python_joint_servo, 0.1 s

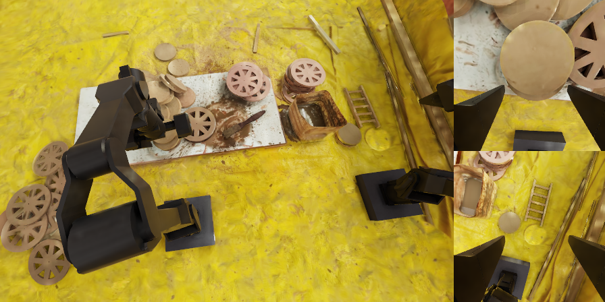R joints -18 66 70 -79 -9 -32, 212 -351 210, 28 8 -96, 25 -97 0, 86. L joints 10 87 55 -57 0 3, 245 354 66, 1 0 -100, 13 -99 0, 86. Camera 14 189 609, 30 -3 -95, -13 -99 -1
right.servo_j([-0.321, 1.160, 1.222, -1.380, -0.163, -0.554])
right.gripper.move(0.086)
left.servo_j([0.182, 1.522, 0.954, -0.988, 0.004, 0.048])
left.gripper.move(0.086)

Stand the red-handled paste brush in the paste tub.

left.servo_j([0.134, 1.469, 1.003, -1.095, 0.002, 0.050])
left.gripper.move(0.047)
